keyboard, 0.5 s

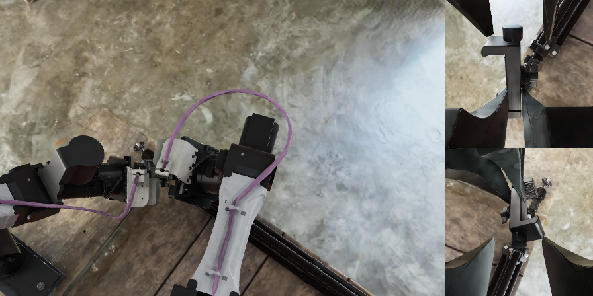R -72 977 261, -78 59 24, 21 -11 97, 54. L -130 1007 275, 84 51 19, -1 38 -93, 13. Camera 1143, 0 95 31, 100 0 0

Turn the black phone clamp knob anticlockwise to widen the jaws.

R> d3 f4 w2 k32 e23 j10 L> x13
